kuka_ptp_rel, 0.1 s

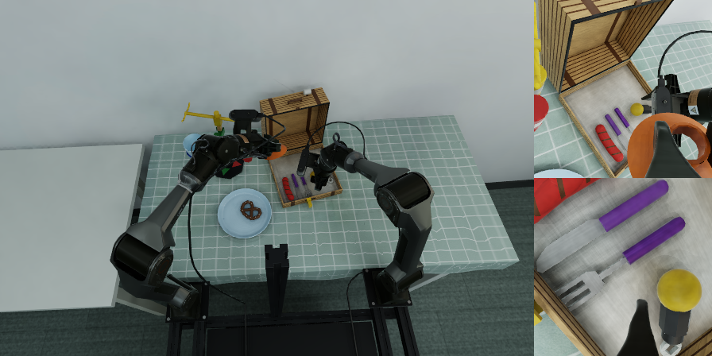R joints 25 109 -69 -4 37 -48, 373 -138 58, 29 10 -95, 90 -35 24, 49. L joints -31 88 -83 -19 44 -7, 338 23 305, 50 -58 -64, -45 -81 39, 27. Camera -155 49 981, 50 -1 -87, -7 -100 -2

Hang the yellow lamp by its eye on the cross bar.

R: PTP_REL {A1 -0.07, A2 0.88, A3 0.02, A4 -0.03, A5 -0.93, A6 -0.16}
R: GRIP(49.2)
L: GRIP(0.0)
